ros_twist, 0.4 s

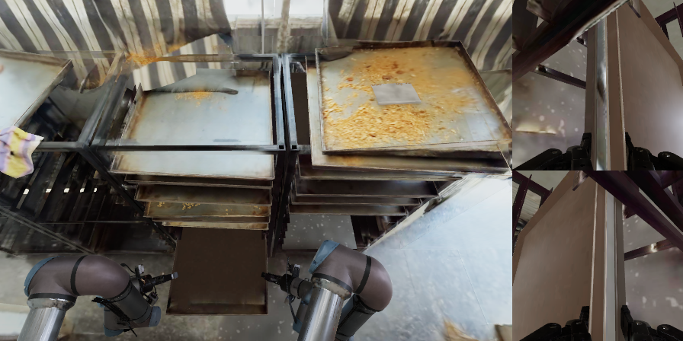R 502 -169 330, 37 69 -62, 2 -67 -74, 35. L 502 278 331, 36 -70 -62, -3 -67 74, 35. Camera 266 -125 1674, 53 0 -85, 0 -100 -1

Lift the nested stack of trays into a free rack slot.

right_twist: {linear: {x: 0.144, y: 0.000, z: -0.003}, angular: {x: 0.00, y: 0.00, z: 0.00}}
right_gripper: {position: 0.000}
left_twist: {linear: {x: 0.144, y: 0.002, z: -0.003}, angular: {x: 0.00, y: 0.00, z: 0.00}}
left_gripper: {position: 0.000}
